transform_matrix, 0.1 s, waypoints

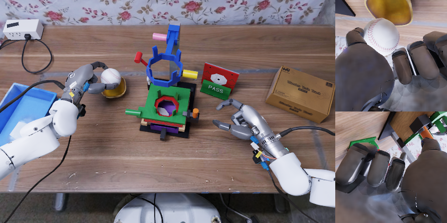R 505 -169 130, 30 85 -43, -93 36 6, 37, tips -49 -137 236, -47 -185 236, -19 -143 134, -1 -140 129, 18 -149 122. L 681 189 97, 31 -54 -78, 86 51 -1, 65, tips -67 129 229, -69 208 228, -29 149 127, -8 150 123, 8 157 114. Camera 149 -4 863, 46 -1 -89, -4 -100 -1
right matrix: -0.206 -0.932 0.297 0.505 -0.385 0.356 0.851 -0.169 -0.899 0.061 -0.433 0.130; gripper: 0.037; thumb: -0.049 -0.137 0.236; index: -0.047 -0.185 0.236; middle: -0.019 -0.143 0.134; ring: -0.001 -0.140 0.129; little: 0.018 -0.149 0.122
left matrix: -0.404 0.859 0.314 0.681 0.669 0.512 -0.540 0.189 -0.624 -0.008 -0.781 0.097; gripper: 0.065; thumb: -0.067 0.129 0.229; index: -0.069 0.208 0.228; middle: -0.029 0.149 0.127; ring: -0.008 0.150 0.123; little: 0.008 0.157 0.114

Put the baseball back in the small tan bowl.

right matrix: -0.207 -0.932 0.296 0.505 -0.385 0.356 0.851 -0.169 -0.899 0.062 -0.433 0.130; gripper: 0.040; index: -0.046 -0.184 0.236
left matrix: -0.391 0.866 0.311 0.685 0.672 0.499 -0.547 0.190 -0.629 -0.005 -0.777 0.093; gripper: 0.049; thumb: -0.068 0.128 0.229; index: -0.068 0.207 0.228
